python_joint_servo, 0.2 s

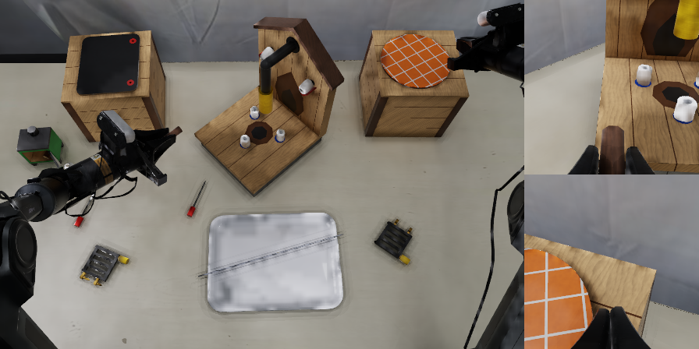R joints -20 137 -120 54 44 -67, 617 -388 195, 79 30 -53, 35 -94 0, 0. L joints 10 113 -53 72 -56 -37, 447 196 130, 65 -69 -31, -73 -69 1, 12. Camera 4 6 852, 45 0 -89, 0 -100 -1
right.servo_j([-0.349, 2.384, -2.087, 0.934, 0.765, -1.176])
right.gripper.move(0.000)
left.servo_j([0.170, 1.979, -0.928, 1.258, -0.985, -0.640])
left.gripper.move(0.012)

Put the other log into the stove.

left.servo_j([0.342, 1.805, -0.708, 1.270, -1.035, -0.581])
left.gripper.move(0.000)
